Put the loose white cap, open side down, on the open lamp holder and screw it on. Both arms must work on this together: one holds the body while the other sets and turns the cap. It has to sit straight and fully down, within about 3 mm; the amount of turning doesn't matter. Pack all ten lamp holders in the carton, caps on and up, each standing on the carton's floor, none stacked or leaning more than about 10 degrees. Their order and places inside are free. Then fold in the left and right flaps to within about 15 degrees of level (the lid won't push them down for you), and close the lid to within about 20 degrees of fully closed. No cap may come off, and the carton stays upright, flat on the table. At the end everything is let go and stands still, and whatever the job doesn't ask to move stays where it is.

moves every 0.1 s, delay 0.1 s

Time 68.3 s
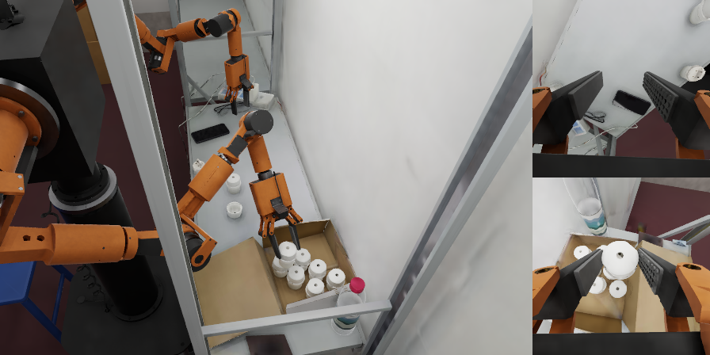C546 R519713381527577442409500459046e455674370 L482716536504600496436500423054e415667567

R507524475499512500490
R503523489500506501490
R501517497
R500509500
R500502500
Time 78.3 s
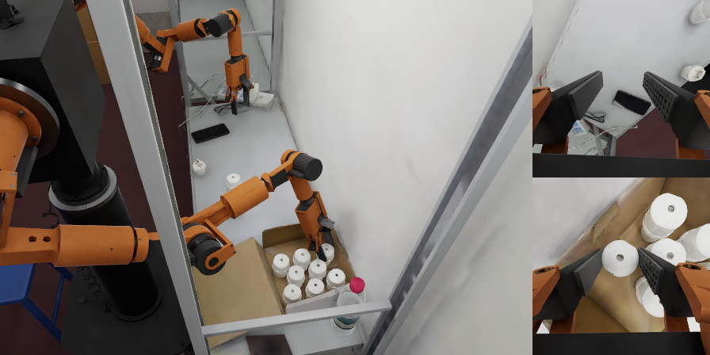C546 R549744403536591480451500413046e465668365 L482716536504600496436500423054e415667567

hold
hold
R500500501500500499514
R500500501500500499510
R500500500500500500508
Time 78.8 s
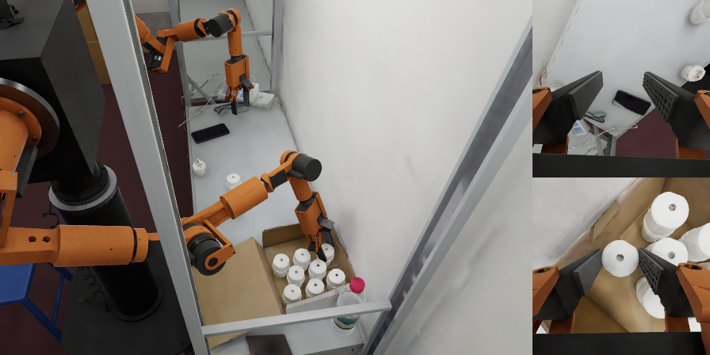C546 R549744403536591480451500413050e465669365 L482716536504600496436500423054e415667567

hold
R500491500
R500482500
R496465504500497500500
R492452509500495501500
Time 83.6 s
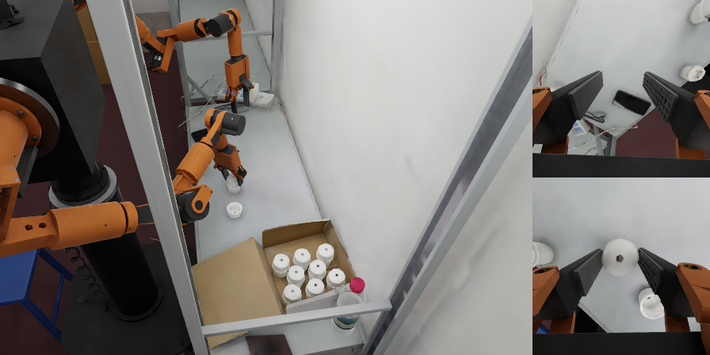C546 R478745476513597523587500451047e451669382 L482716536504600496436500423054e415667567

R504472492500508500490
R509464485500515500490e503500497
R518470472500527500490e500506493
R523478460500539500490
R527482452499545500490
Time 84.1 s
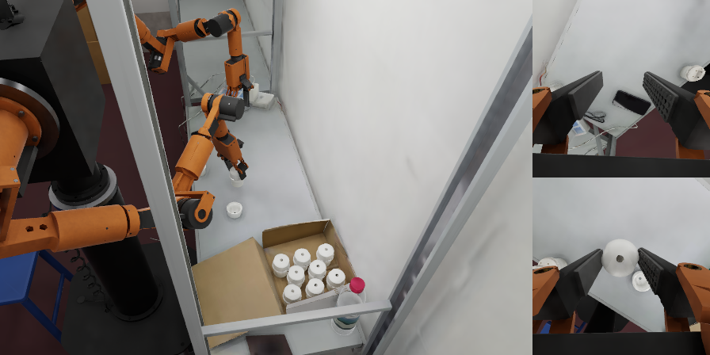C546 R483730468519597518567501425047e453669380 L482716536504600496436500423054e415667567

R528480452499547500490
R528480451499547500490
R527480451500546500490
R527480451500547500490
R527480451499547500490
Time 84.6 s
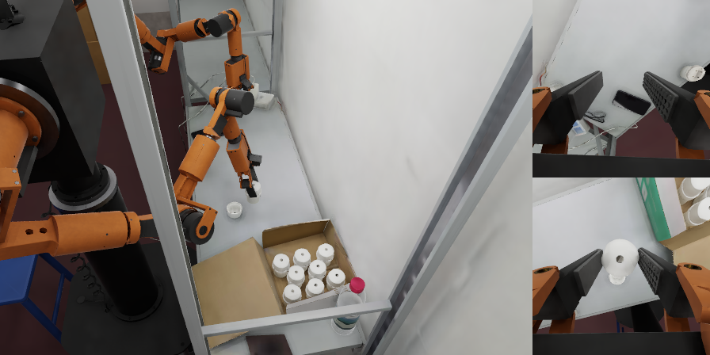C546 R497720442525597496483501401047e455669377 L482716536504600496436500423054e415667567

R527483451499547500490
R527487451499547500490
R526493453500545500490
R525496456500543500490
R519499464499534500490
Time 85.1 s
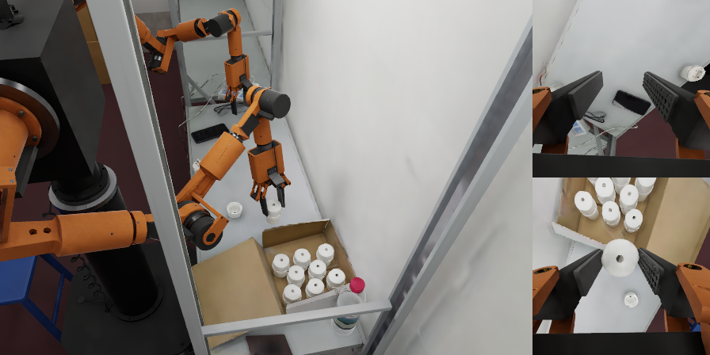C546 R511714416512597478413500451047e461664376 L482716536504600496436500423054e415667567

R515500474500525500490
R508506485500514500490
R504510493500505500490
R501506498
hold
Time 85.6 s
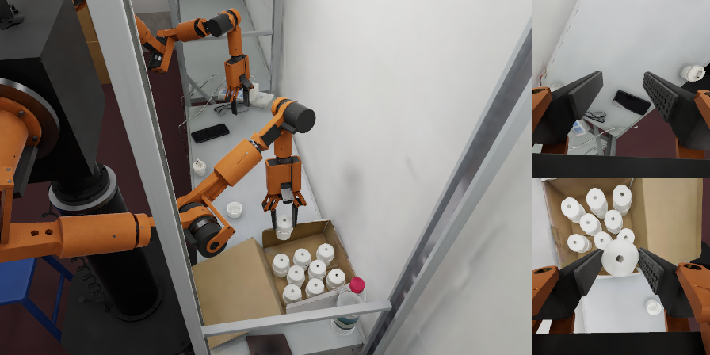C546 R517716406505597475402500481047e465662374 L482716536504600496436500423054e415667567

hold
hold
R502508499
R504515498
R503529498
R502540499
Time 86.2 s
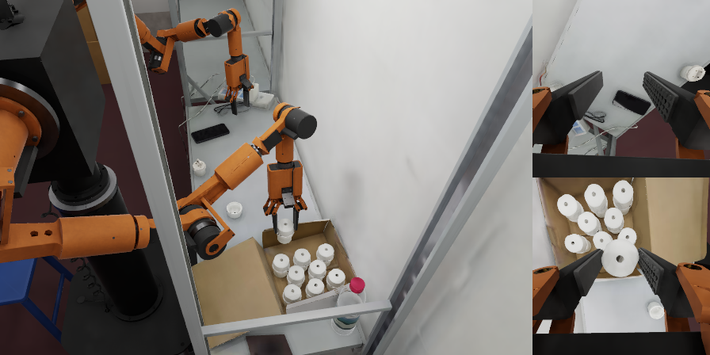C546 R518721406505597475402500481047e464663373 L482716536504600496436500423054e415667567

R498542503
R496539508
R497532507
R498525504
R499518501
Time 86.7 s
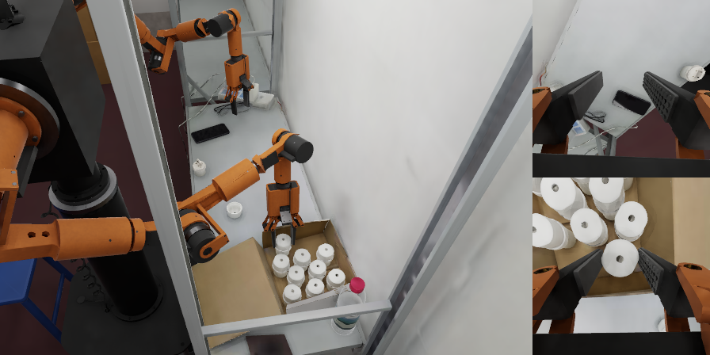C546 R517740408505597475402500481047e461667373 L482716536504600496436500423054e415667567

R500514501
R500508500
hold
hold
hold
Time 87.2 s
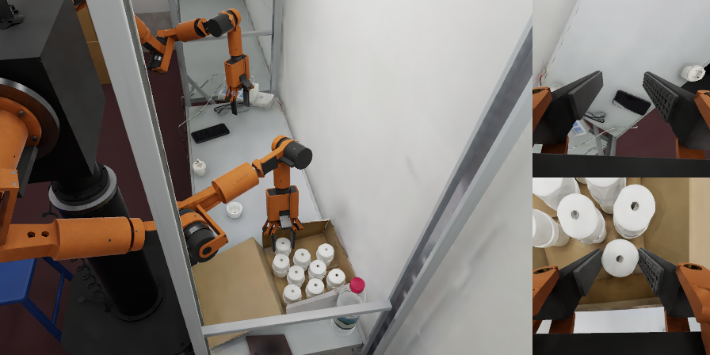C546 R517745408505597475402500481047e460667374 L482716536504600496436500423054e415667567

R500500501500500500514 L500502491500501500518
R500500501500500500509 L500505483500501500518
R500500500500500500507 L499510463500502500514
L498513448501503501505
R500493500 L497515438500504501500
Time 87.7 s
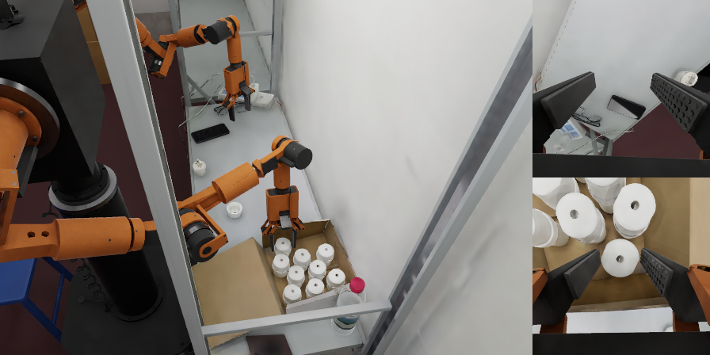C546 R517745408505597475402500481054e460667374 L482719526504600497434500425071e418670561

R500486500 L498516435500505501500
R500470500 L497517434501505501500
R501456500 L497516433501504500500
R511450494501499500500 L498516434501504500500
R520450489502497501500 L498516434500504501500
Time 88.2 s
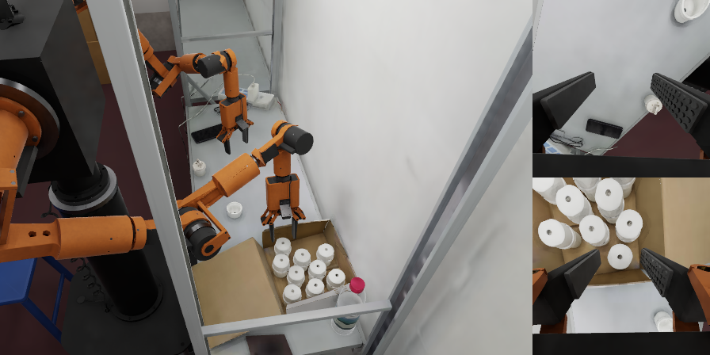C546 R518731408505597475402500481054e462665373 L480727492502600498429501430071e426678539

R526462486503497501500 L498516433500504501500e506511442
R529474486503497500500 L497516433501504501500e503510438
R522485488502497500500 L497514440500504501500
R513491493 L498512448500504501500
R506496497 L498508465
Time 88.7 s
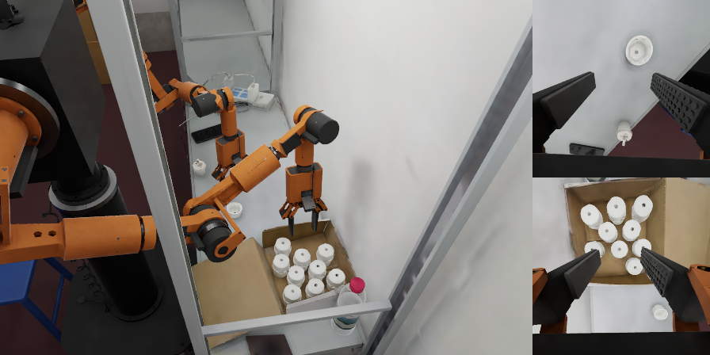C546 R529716401505598479403500475054e472658369 L478736459500600499424500435071e429682513

L499504478e496503476
L500503491e495504486
L499501496
hold
hold
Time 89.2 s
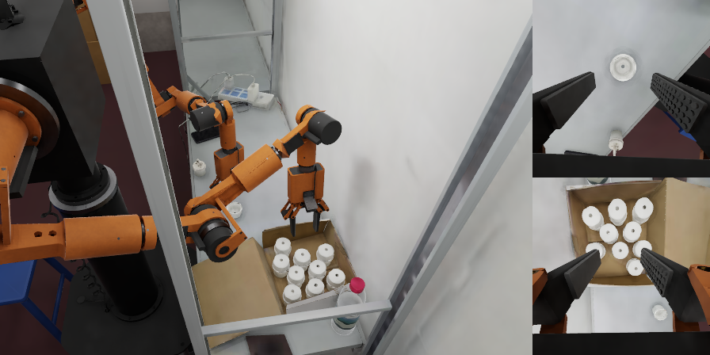C546 R530715401505598479403499475054e472657369 L478737451500600499423499436071e429682504

L501509499
L502517498
L503526498
L503532498
L501526499e489507494
L500518500e489507493
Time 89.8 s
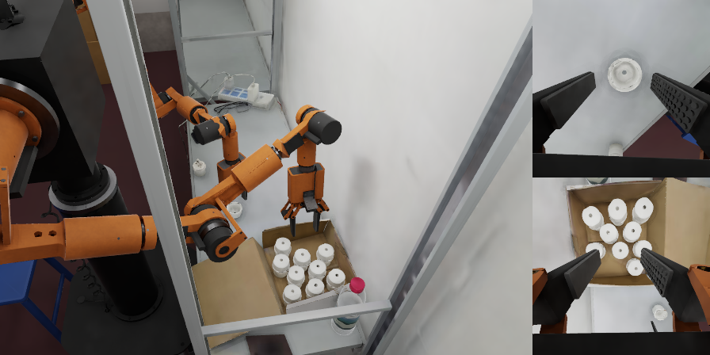C546 R530715401505598479403499475054e472657369 L480749450500600499424500436071e427683504

L499509499
L499503500
hold
hold
R500500500501500500511 L500500499500500500462
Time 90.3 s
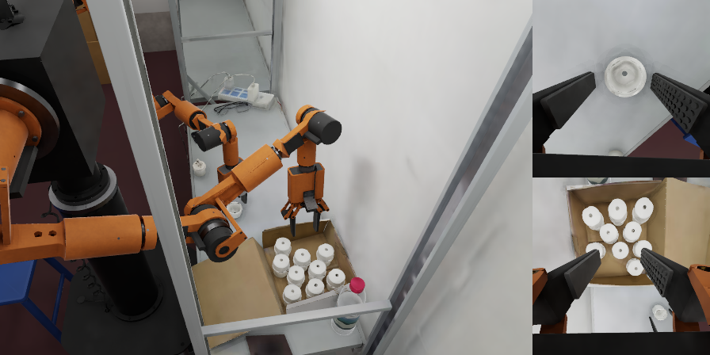C546 R530715401505598479403499475054e472657369 L479752450500600500424500435071e424685502

R500500500501500500511 L500500500500500500462
R500500500500500500509 L500499500500500500471
L500500500500500500488
L500500500500500500488
L500500500500500500488
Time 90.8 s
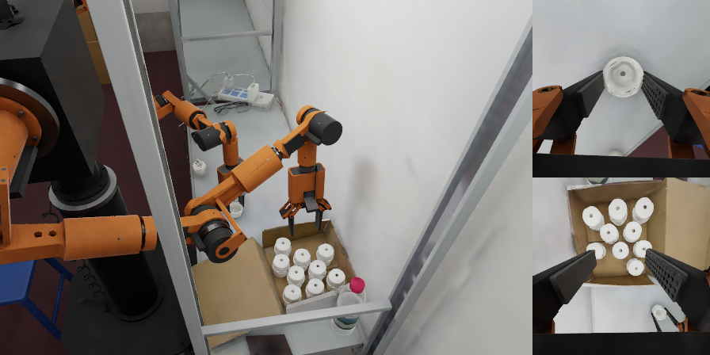C546 R530715401505598479403500475064e472657368 L479752450500600500424500435047e424685502

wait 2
L500500500
L500491500
L500483500
L499469500496499500490
L499456500492497500490
L496462502482492500490
L494471502473489500490
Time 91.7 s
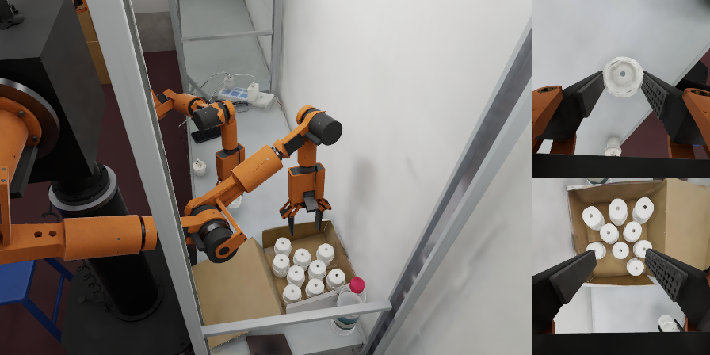C546 R530715401505598479403500475064e472657368 L479737450500599489426493433047e423685505

L492480505469487501490
L492483504468486501490
R495498504503499502500 L492485505467485501490e446520525
R491497508505498503500 L491485505467486501490e444517519
R481494517511495506500 L491485505467486501490
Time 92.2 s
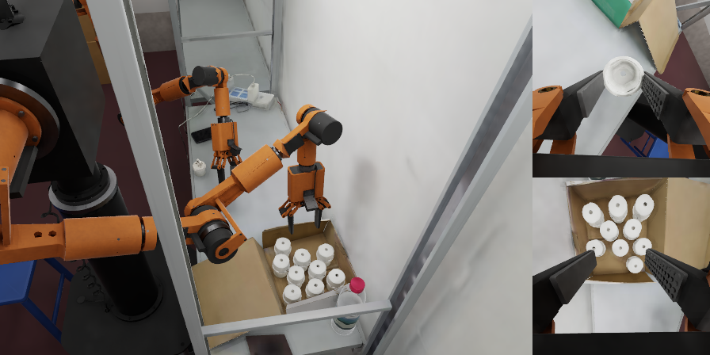C546 R529714403504598482403499474064e472658368 L475726452508577437443452433047e401695517

R472491525516493509500 L492484504467486502490
R462488534521491513500 L492484505467486502490
R455486540524489515500 L492484505467485502490
R453484542526488516500 L492484506467485502490
R452484542527488516500 L492482505466486501490
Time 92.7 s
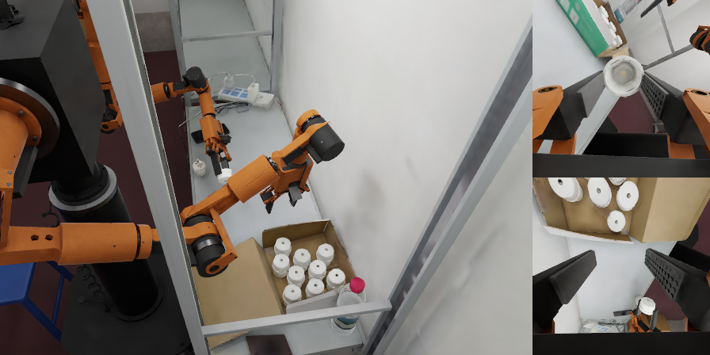C546 R511708419483597517410492457064e468662367 L472717454527528408458417462047e374700515

R452483543526489516500 L493482506466486502490
R451483543526489516500 L493483506466486502490
R454483540525489515500 L493482506466486501490
R457485537524490515500 L493482507466486502490
R465487531519492512500 L495484507470487502490
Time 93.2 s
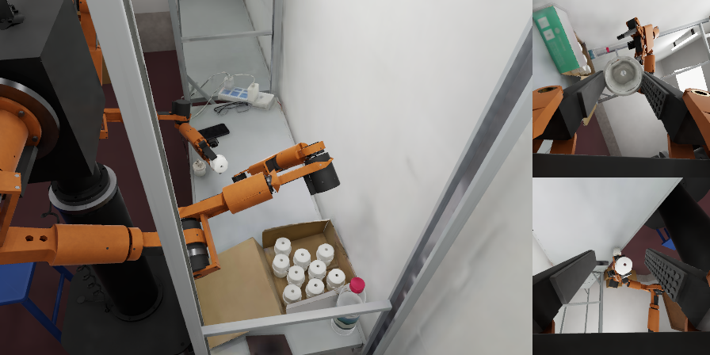C546 R486699441451571551424494435064e461667370 L468708458551473418464407509047e361700501

R472489525515493510500 L495487505474489501490e491496480
R481493516510495506500 L496490503482492500490e492498494
R489496509506498504500 L498495503489495501490
R495498504503499502500 L499498502495498500490
R499500502e502501496
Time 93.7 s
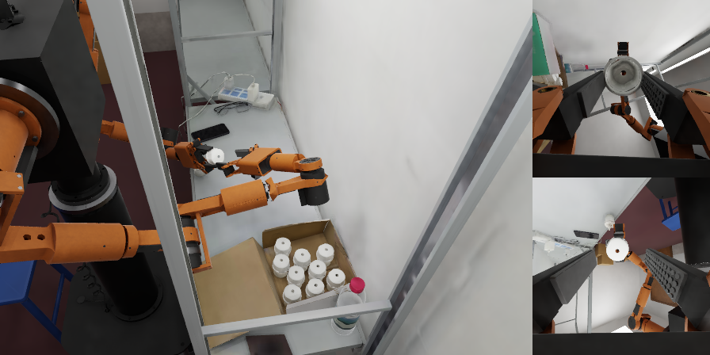C546 R475695450438552559431499427064e458668373 L466703460562449441462414535047e357698492

Re502501496
hold
hold
hold
R495505507
R491510514
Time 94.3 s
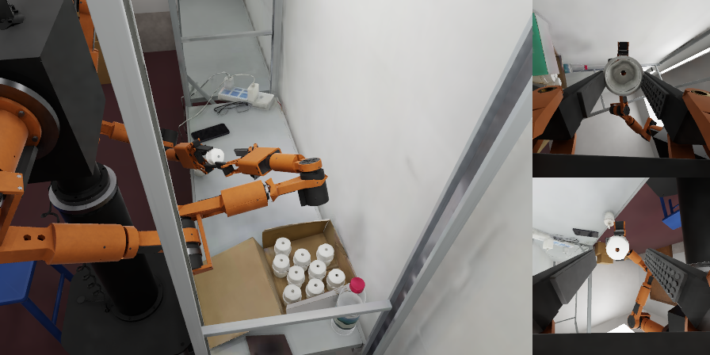C546 R475695452438551559431500427064e458669373 L466703460562448441462414535047e357698492

R485515520
R482517522
R484514517
R487510512
R493506506e499505496
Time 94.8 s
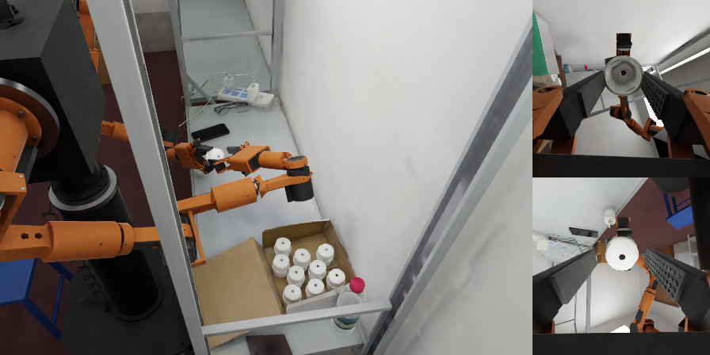C546 R468702461438551559431500427064e453670376 L466703460562448441462414535047e357698492

R498502502e502503494
hold
hold
hold
R500500500500500500468
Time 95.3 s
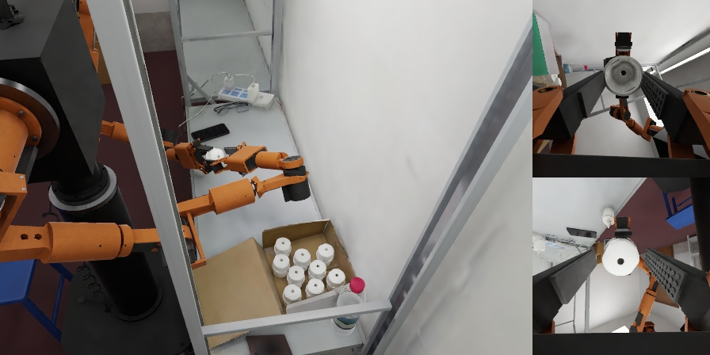C546 R466703462437551559432500427064e452671375 L466703460562448441462414535047e357698492

R500500500500500500468
R500500500500500500477
R500500500500500500487
R500500500500500500487
R500500500500500500487e503502495
Re503502495
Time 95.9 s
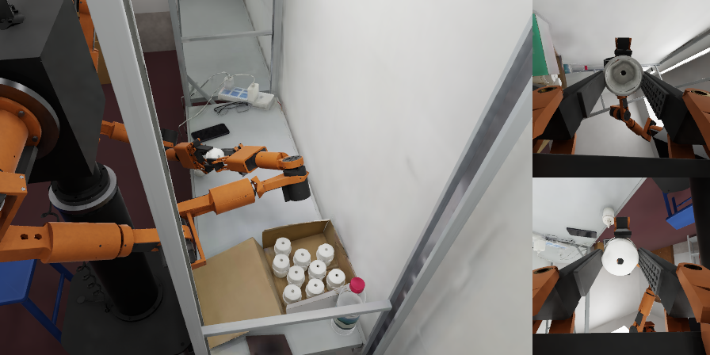C546 R466703462437551559432500427047e453671375 L466703460562448441462414535047e357698492

hold
hold
hold
hold
L500500500500500500526
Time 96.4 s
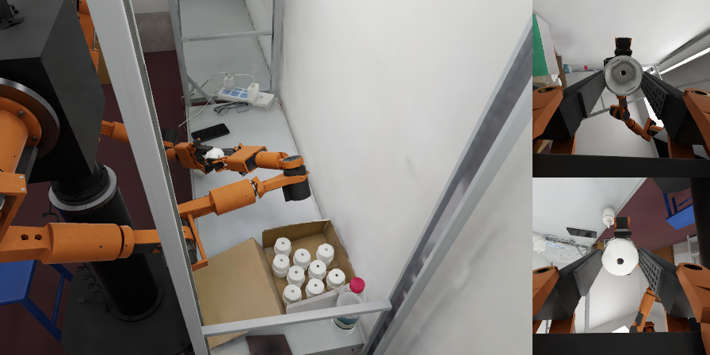C546 R466703462437551559432500427047e453672374 L466703460562448441462414535047e357698493

L500500500500500500526
L495504505500500500522
L489509510500500500507e491502521
R505496495 L479518521505499499500e487502531
R510492490500499499490e513497490 L471527529510498498500
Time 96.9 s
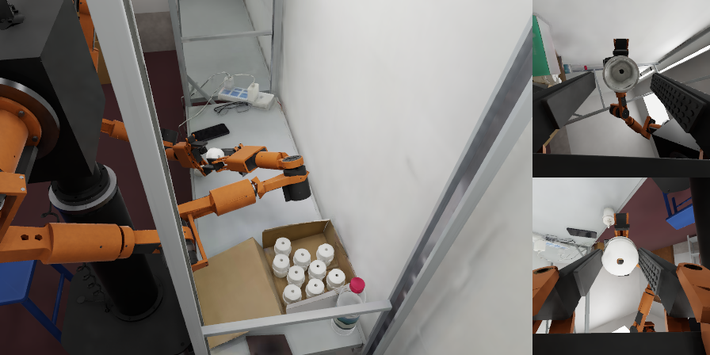C546 R467703461437551559431500427047e454671374 L463705464562448441461415534071e355698497

R514496487498493492490e522488492 L472529534523495493500
R516501486497487486490 L475529535535492488500
R515506486496480479490 L476530536541491487500
R515512485495475474490 L476531535542490487500
R515513486494474472490 L476530535541490487500
